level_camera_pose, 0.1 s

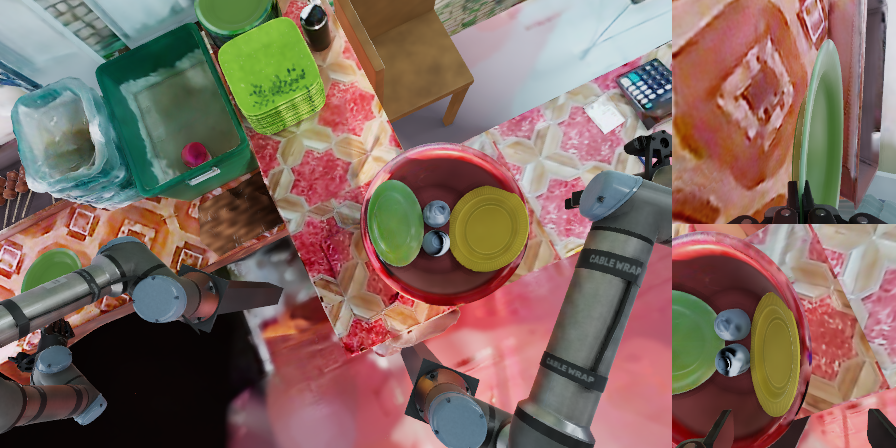R 427 848 163, -32 95 3, 95 32 -2, 88. L -1037 1245 -79, -40 53 75, -25 -85 47, 5. Camera 1382, -10 98 16, 100 10 0
R607712291468595503595532498088 L241811230460553575475415547005

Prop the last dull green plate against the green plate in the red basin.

R607712291468595503595532497087 L241809230461553575475415547000
